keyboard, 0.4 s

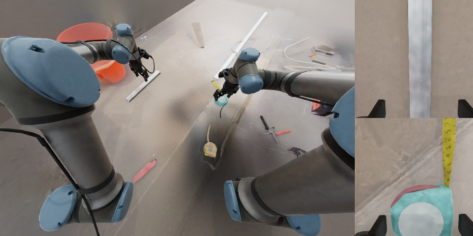R 304 587 425, 0 100 0, 96 0 27, 87. L -273 577 606, 0 100 0, 82 0 -57, 87. Camera 650, -1 90 43, 100 1 0

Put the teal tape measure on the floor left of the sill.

R> f6 L> x1
